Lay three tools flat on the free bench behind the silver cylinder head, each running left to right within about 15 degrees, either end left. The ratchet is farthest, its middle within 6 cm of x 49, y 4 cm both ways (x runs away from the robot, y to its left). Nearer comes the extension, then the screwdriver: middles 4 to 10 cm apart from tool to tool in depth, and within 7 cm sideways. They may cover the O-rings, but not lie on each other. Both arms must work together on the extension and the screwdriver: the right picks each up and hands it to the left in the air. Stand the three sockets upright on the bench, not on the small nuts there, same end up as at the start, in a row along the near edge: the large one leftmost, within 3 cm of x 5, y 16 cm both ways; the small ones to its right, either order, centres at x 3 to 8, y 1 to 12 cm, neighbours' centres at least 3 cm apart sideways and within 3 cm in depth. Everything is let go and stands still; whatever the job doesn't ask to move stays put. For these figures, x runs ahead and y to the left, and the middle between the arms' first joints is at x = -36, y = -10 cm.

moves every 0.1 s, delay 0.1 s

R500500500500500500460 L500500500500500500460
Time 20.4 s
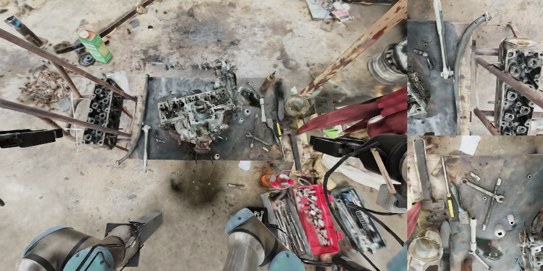C572 R582597279501588547400501501087 L399598283500589546400500499088

R500500500500500500460 L500500500500500500460
R500500500500500500460 L500500500500500500460
hold
R500500500500500500460 L500500500500500500460
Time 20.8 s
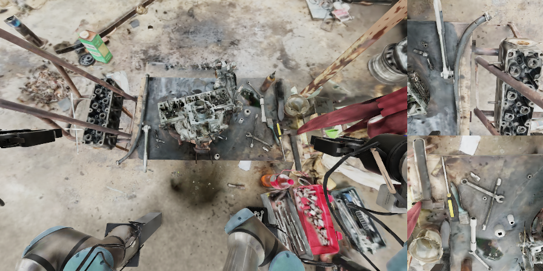C572 R582597279501588547400501501072 L399598283500589546400500499072

R500500500500500500465 L500500500500500500467
R500500500500500500479 L500500500500500500481
R500500500500500500481 L500500500500500500485
R500500500500500500486 L500500500500500500489
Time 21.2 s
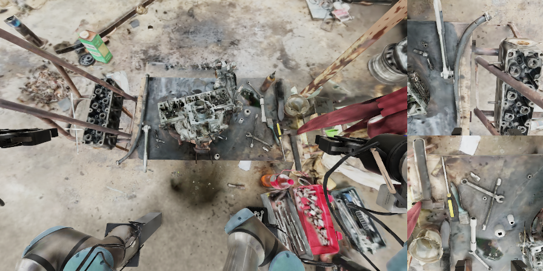C572 R582597279501588547400501501038 L399598283500589546400500499039

R500500500500500500495
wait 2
L503506505499500500500
L511523517496500499500
L524550533492500499500
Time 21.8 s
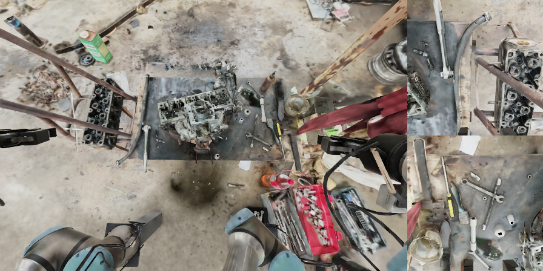C572 R582597279501588547400501501029 L399598283500589546400500499032

L537582548486500498500
L549616557481499498500
L541599546484499498500
L545620542482499499500
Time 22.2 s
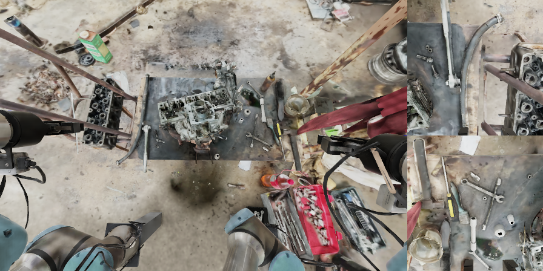C572 R582597279501588547400501501029 L407615294501593537400501499032

L546637533480498499500
L537613523484499499500
L537628514482498500500
L534634502481498500500
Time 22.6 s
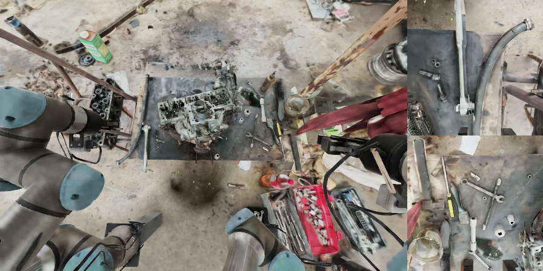C572 R582597279501588547400501501029 L418644303501597522400502497032

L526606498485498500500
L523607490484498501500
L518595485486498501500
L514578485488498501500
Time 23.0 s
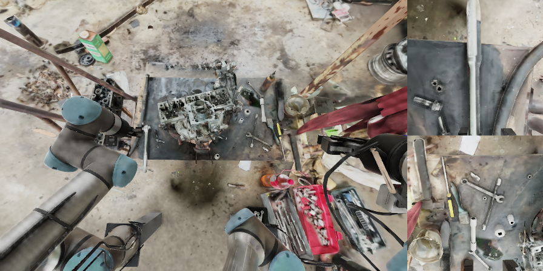C572 R582597279501588547400501501029 L425672303501600509400501495032

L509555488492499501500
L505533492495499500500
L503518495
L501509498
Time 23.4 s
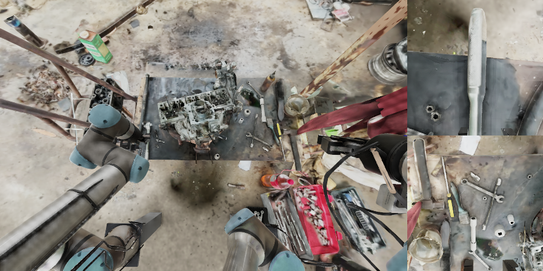C572 R582597279501588547400501501029 L427687300500600501400500494032

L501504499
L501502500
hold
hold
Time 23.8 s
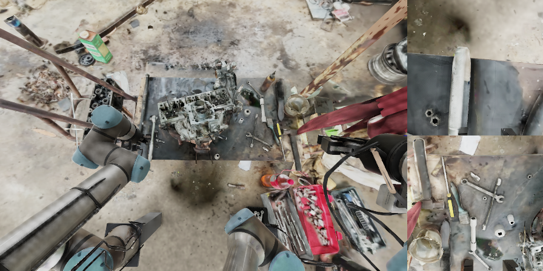C572 R582597279501588547400501501029 L427688300500600500400500494032

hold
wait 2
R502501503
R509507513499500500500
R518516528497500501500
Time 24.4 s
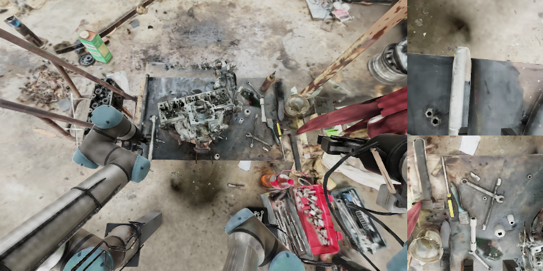C572 R583597279501588547400501501029 L427689300500600500400500494032

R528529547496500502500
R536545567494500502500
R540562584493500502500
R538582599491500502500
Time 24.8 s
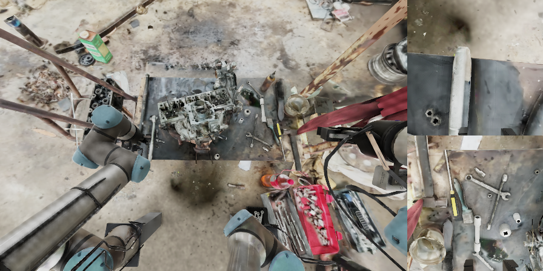C572 R589603289500590544400499501029 L427688300500600500400500494032

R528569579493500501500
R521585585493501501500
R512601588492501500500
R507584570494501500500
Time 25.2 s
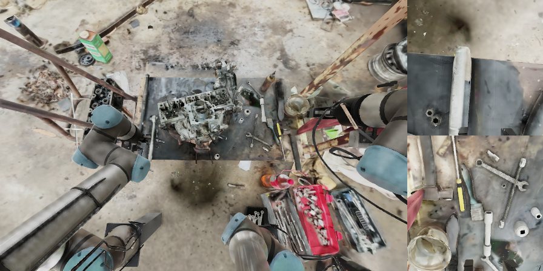C572 R597621310499592538400498501029 L427688300500600500400500494032

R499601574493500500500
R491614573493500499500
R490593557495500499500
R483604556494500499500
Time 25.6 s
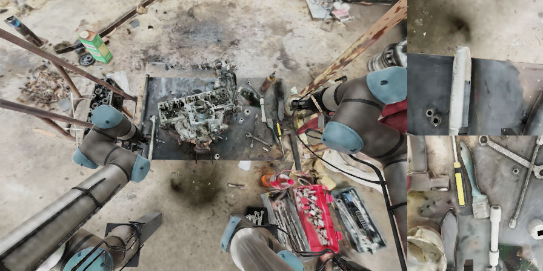C572 R597645328499594533400498502029 L427688300500600500400500494032

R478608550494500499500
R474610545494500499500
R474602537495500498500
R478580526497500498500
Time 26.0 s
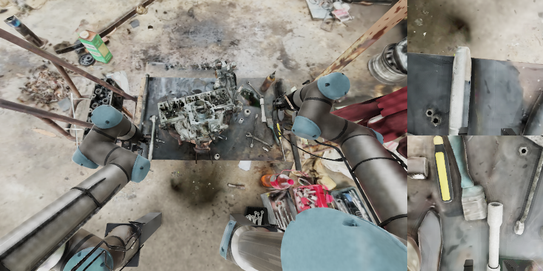C572 R593670341499596528400499502029 L427688300500600500400500494032

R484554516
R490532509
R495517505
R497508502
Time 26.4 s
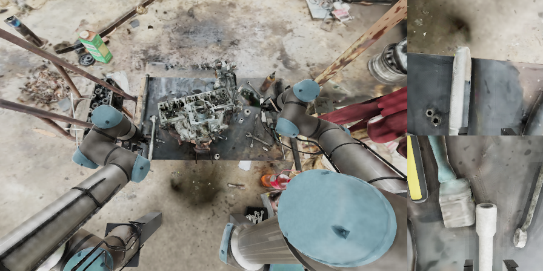C572 R588686346501596526400500502029 L427688300500600500400500494032

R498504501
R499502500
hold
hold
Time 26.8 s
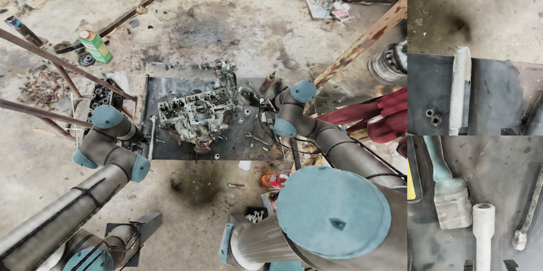C572 R588687346501597526400500502029 L427688300500600500400500494032

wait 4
L502501497
L504502495500501500500
L508504490500502500500
L511505487
L513506485500503500500
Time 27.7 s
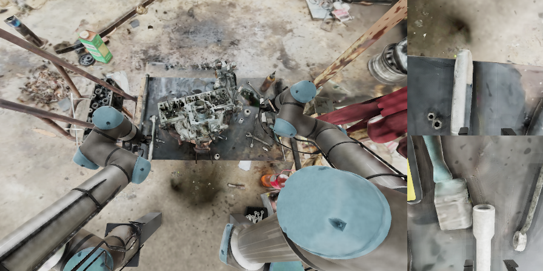C572 R588687346501597526400500502029 L428689299500600500400500495032

L514508485500503500500
L514509484500503500500
L514510485500503500500
L511514487
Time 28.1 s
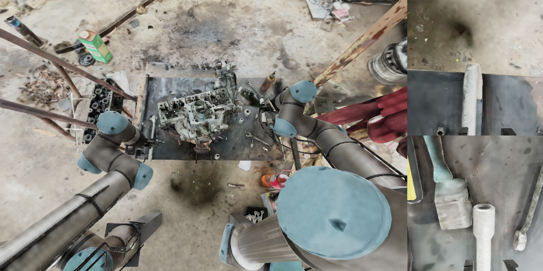C572 R588687346501597526400500502029 L432691295500600500400500497032

L509517490
L506519493
L504518495
L502515497
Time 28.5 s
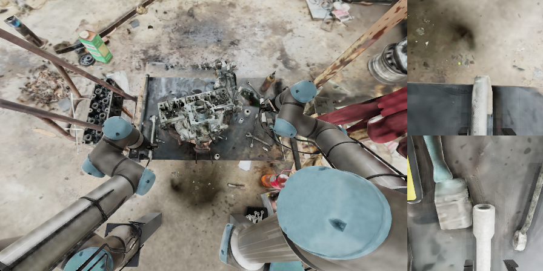C572 R588687346501597526400500502029 L434694292500600500400500499032

L501511498
L501508499
L500505500
L500503500
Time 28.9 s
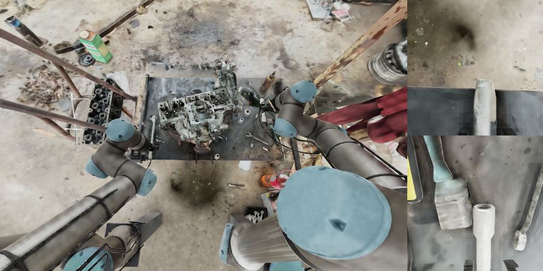C572 R588687346501597526400500502029 L434697292500600500400500499032

L500502500500500500468
L500501500500500500468
L500500500500500500468
hold
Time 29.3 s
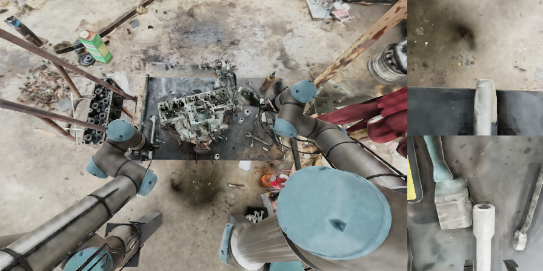C572 R588687346501597526400500502029 L435698292500600500400500499028

L497500496500500500476
L495500492500500500478
L492500487500500500478
L489500484500500500478
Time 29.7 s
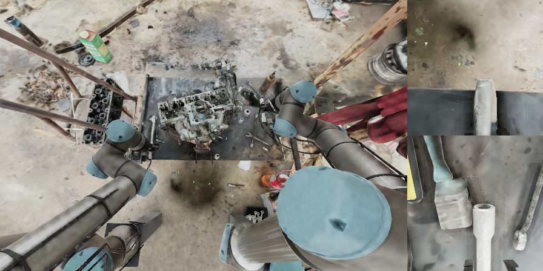C572 R588687346501597526400500502029 L434698291500600500400500499022

L488500481
L488500483
L489500484
L490500486
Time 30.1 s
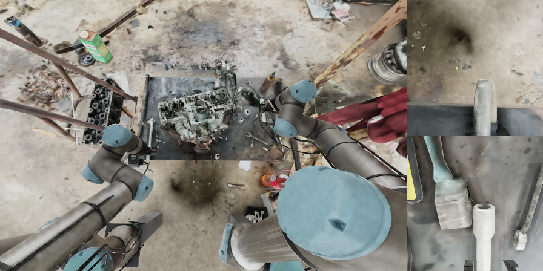C572 R588687346501597526400500502029 L432698287500600500400500499022

L493499490
L495499494
L497499497500500500514
L498499499500500500511
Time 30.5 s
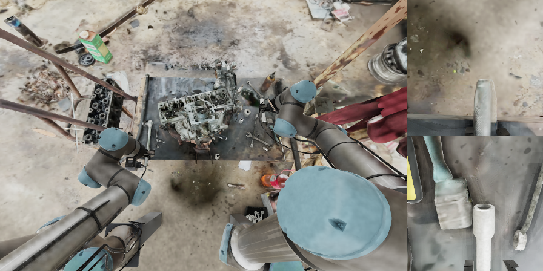C572 R588687346501597526400500502029 L430698285500600500400500499022

L499499499500500500511
L499499499500500500511
L500495506500500500511
L500491513
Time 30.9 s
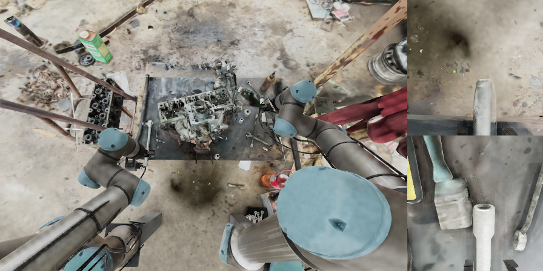C572 R588687346501597526400500502029 L430698284500600500400500499033

L500481530
L500472545
L500466557
L500462564
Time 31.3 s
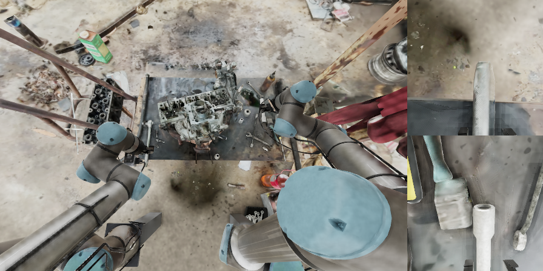C572 R588687346501597526400500502029 L429694290500600500400500499033

L500466556
L500473546
L500482530
L500489518
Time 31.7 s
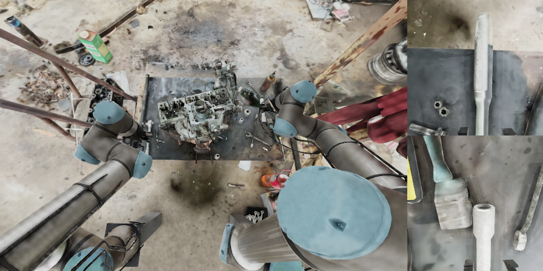C572 R588687346501597526400500502029 L429686304500600500400500499033

L500494510
L500497505
L500499503
L500500502
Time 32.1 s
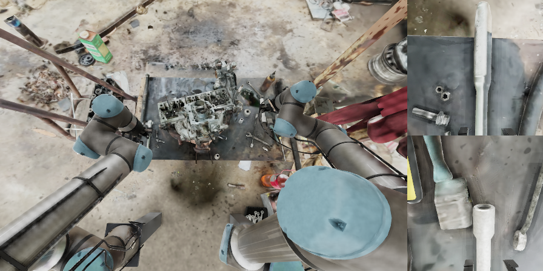C572 R588687346501597526400500502029 L429684307500600500400500499033

hold
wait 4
R501503502 L501504500
R502505503 L501508500
R502509504 L501513500
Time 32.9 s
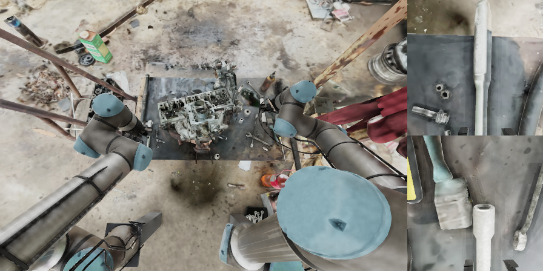C572 R588687346501597526400500502029 L429684307500600500400500499033

R502511505 L501516499
R502512505 L501518499500501500500
R502512505 L501517499
R502511504 L501516499
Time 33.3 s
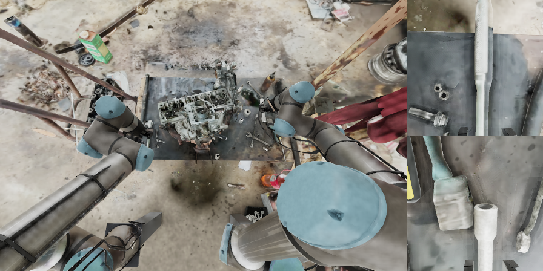C572 R588690347501597526400500502029 L429688307500600500400500499033

R502509503 L500513499
R501508503 L500512499
R501508502 L500511499
R501507501 L500510499
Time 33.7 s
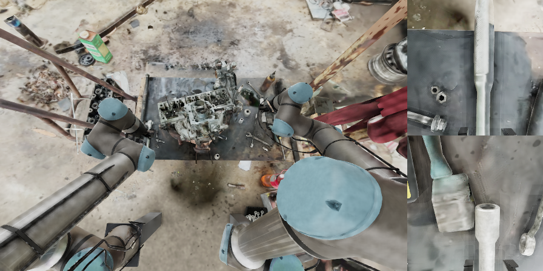C572 R588692348501597526400500502029 L430691307500600500400500500033

R501507501 L500510499
R501507501 L500510499
R501507500 L500509499
R500507500 L500508499
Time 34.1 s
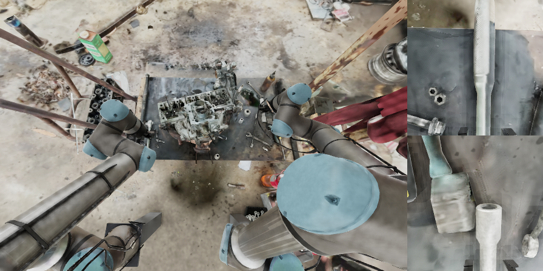C572 R589694348501597526400500502029 L430693307500600500400500500033

R500506500 L500507499
R500506500 L500507499
R500505499 L500506499
R500505499 L500506499
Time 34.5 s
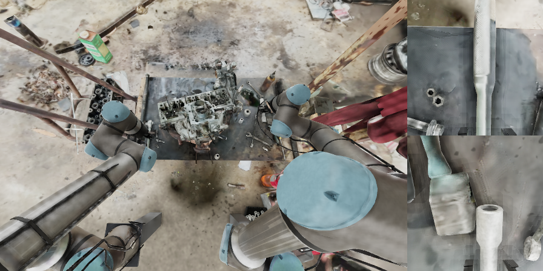C572 R589695348501597526400500502029 L430695307500600500400500500033

R500505499 L500505499
R500504499 L500504499
R500504500 L500504499
R500504500 L500504499
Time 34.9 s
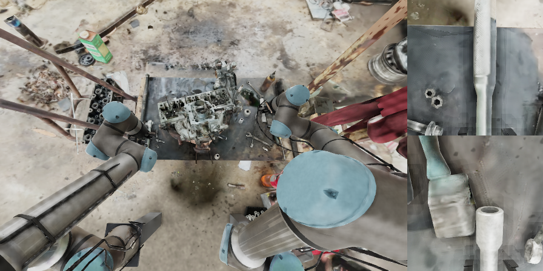C572 R589696348501597526400500502029 L430696307500600500400500500033

R500504500 L500504499
R500504500 L500505499
R500504500 L500505499
R500503499 L500504499
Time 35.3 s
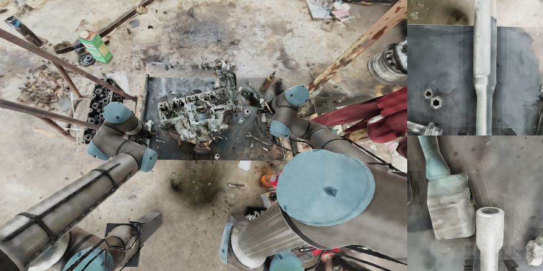C572 R589697348501597526400500502029 L430697307500600500400500500033

R500503499 L500504499
R500503499 L500504499
R500503499 L500503499
R500502500 L500503499
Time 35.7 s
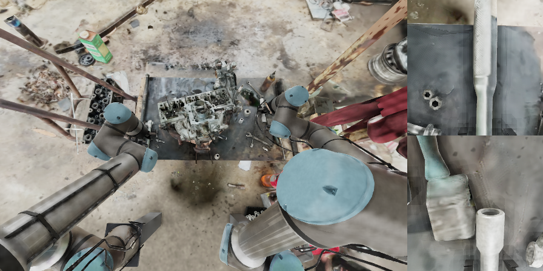C572 R589697348501597526400500502029 L430698307500600500400500500033

R500501500500501500471 L500502499500500500467
R500501500500501500471 L500501499500500500467
R500500500500501500471 L500500499500500500467
hold
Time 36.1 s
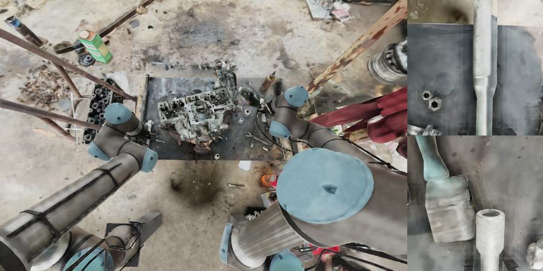C572 R589698348501597526400500503024 L430698307500600500400500500028

R500500500499500500480 L500500500500500500476
R500500500499500500484 L500500500500500501485
R500500500499500501484 L500500500500500501485
R500500500500500501484 L500500500500500501485
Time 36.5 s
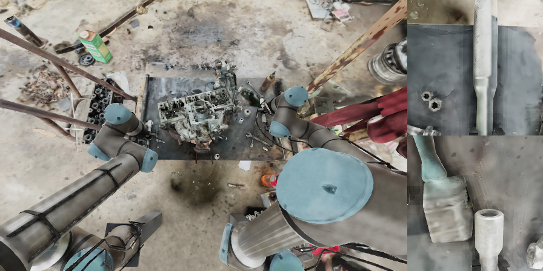C572 R589698348501597526400500503016 L430698307500600500400500500015

hold
R500492500 L500495500
R500484500 L500491500
R499466495 L500481501
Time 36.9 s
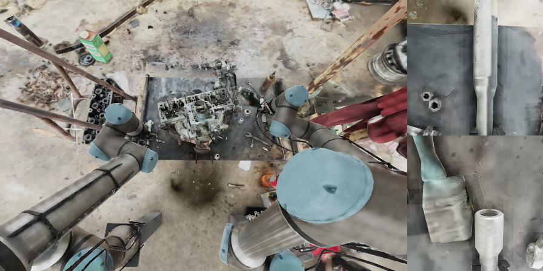C572 R589698348500597525400500503016 L430698307500600500400500500015

R498449492 L501471503
R491437480 L502461508500498499490
R484431469 L503455513500495499490
R472431458 L504450519500491499490
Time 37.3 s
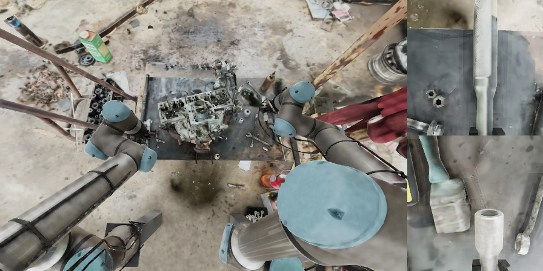C572 R588688346500597525400499503016 L430693307499600500400499500015

R462434450 L505448524500487500490
R468451460 L504459520500489500490
R461454462 L505459523501487500490
R454455464 L505458526501486500490
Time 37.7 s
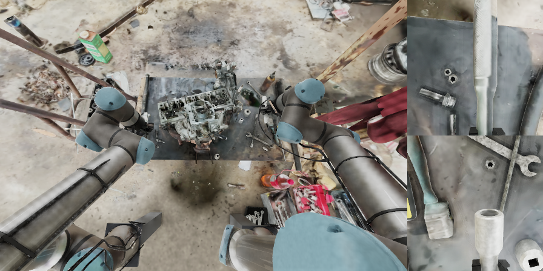C572 R580673336500597525400499503016 L431682312500600499400500491015

R444451469 L506454532501483500490
R435448472 L507451536501482500490
R429446481 L508449539500480500490
R445458488 L506461530500485500490
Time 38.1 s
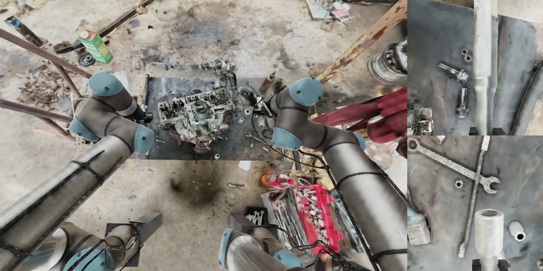C572 R568662328500597525400499503016 L432672319500600500402500478015

R443456495 L506460531500484500490
R441455503 L506459533500484500490
R435451509 L507455537500482500490
R437452513501492499490 L507457537500482500490
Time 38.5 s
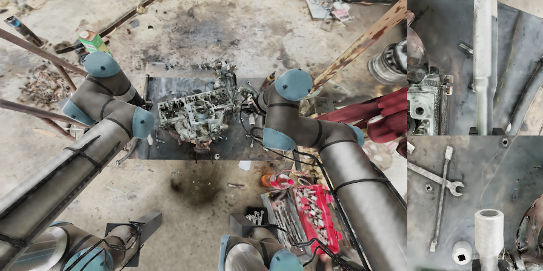C572 R553652326500597525400499503016 L434662327500600500406500465015

R441455515501485499490 L507460535500483500490
R452464514501477499490 L506467528500487500490
R462472513500472500490 L504473522500489500490
R469478511500469500490 L503478518500492500490
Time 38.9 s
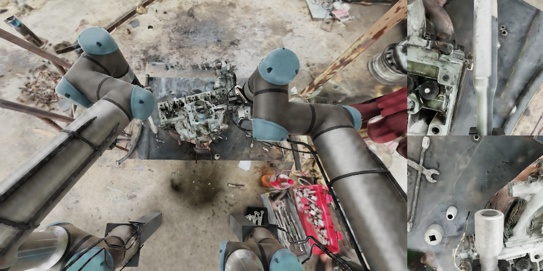C572 R539641330498597525400500493016 L436653335500600499412500453015

R474481511500468500490 L502482515500493500490
R477483510501467500490 L502483514501493500490
R479484510501467500490 L502484513501494500490
R479484510501467500490 L502484513501494500490
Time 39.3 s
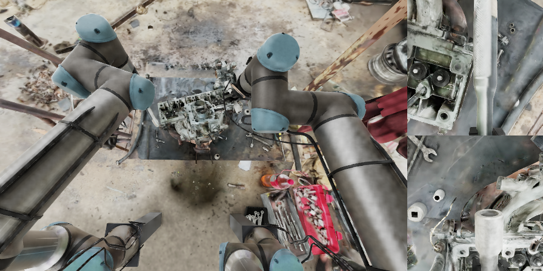C572 R532637332492597523406500467016 L437648338500600499415500447015

R480484511501467500490 L502485513500494500490
R480484511501467500490 L502485513500494500490
R480484511501467500490 L502485513500494500490
R480484511500467500490 L502485513500494500490
